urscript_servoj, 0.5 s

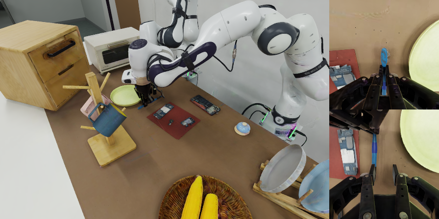R joints -19 -1 47 -142 37 157 -9, 474 -111 50, 21 33 -92, 16 -94 -31, 35. L joints -30 37 -14 -86 -3 121 -43, 550 -69 31, -9 -13 -99, 11 -99 12, 7. Camera 898 574 638, -44 -60 -67, -80 59 0
servoj([-0.3343, -0.0145, 0.8142, -2.4830, 0.6451, 2.7421, -0.1614]) # right
rq_move(155) # right
servoj([-0.5288, 0.6378, -0.2455, -1.4959, -0.0450, 2.1179, -0.7429]) # left
rq_move(234) # left

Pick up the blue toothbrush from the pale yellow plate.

servoj([-0.4460, -0.1290, 0.9982, -2.5592, 0.0533, 2.8332, 0.4300]) # right
rq_move(156) # right
servoj([-0.6816, 0.9005, -0.1566, -1.0112, 0.1065, 1.7241, -0.8886]) # left
rq_move(255) # left
